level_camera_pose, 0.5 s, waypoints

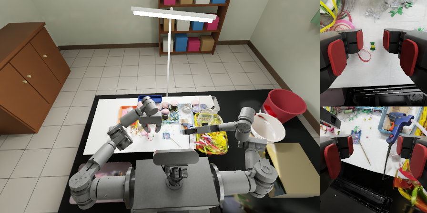R 227 1021 550, -44 82 36, 89 36 28, 106. L -74 1137 626, 5 100 8, 100 -4 -5, 54. Camera 1184, -1 79 62, 100 1 0
R557755388456582536589536528106 L481784407505600508600496495054

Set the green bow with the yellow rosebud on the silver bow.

R557755387456583536589535528106 L481784407506600508600494495052
